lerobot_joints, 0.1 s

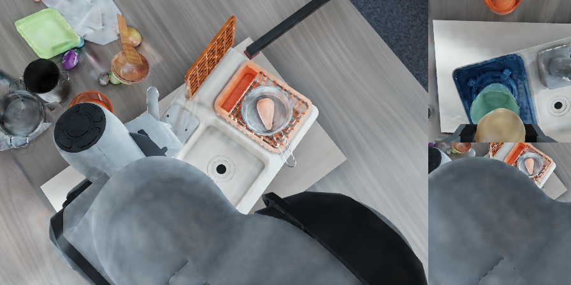R joints 16 -5 -9 -169 1 154 50, 286 41 194, -18 0 -98, 3 -100 0, 35. Camera 130 -9 1122, 14 -11 -98, -60 -80 0
{"j1.pos": 16.4, "j2.pos": -5.0, "j3.pos": -9.0, "j4.pos": -169.0, "j5.pos": 1.2, "j6.pos": 153.6, "j7.pos": 49.6, "grip.pos": 45}

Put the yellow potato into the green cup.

{"j1.pos": 17.1, "j2.pos": -2.1, "j3.pos": -8.2, "j4.pos": -168.8, "j5.pos": 2.9, "j6.pos": 156.7, "j7.pos": 51.0, "grip.pos": 41}
